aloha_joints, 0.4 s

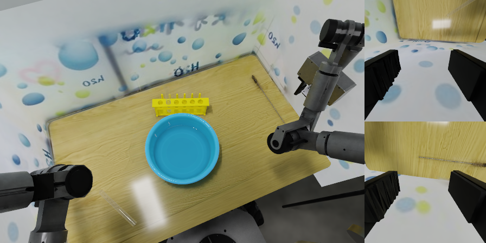R joints -39 107 -49 113 -46 -142 45, 362 -456 189, -2 -5 -100, 99 13 -3, 65. L joints -10 92 44 103 90 -140 -14, 408 415 424, 28 8 -96, -96 4 -28, 64. Camera 164 99 891, 38 -16 -91, -40 -92 0
[-0.176, 1.600, 0.761, 1.790, 1.570, -2.436, -0.245, 0.89, -0.687, 1.870, -0.856, 1.971, -0.802, -2.475, 0.781, 0.90]

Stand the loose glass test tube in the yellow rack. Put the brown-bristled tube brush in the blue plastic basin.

[0.110, 1.850, 0.778, 1.920, 1.342, -2.244, -0.309, 0.76, -0.736, 1.890, -0.924, 1.885, -0.702, -2.369, 0.559, 0.76]
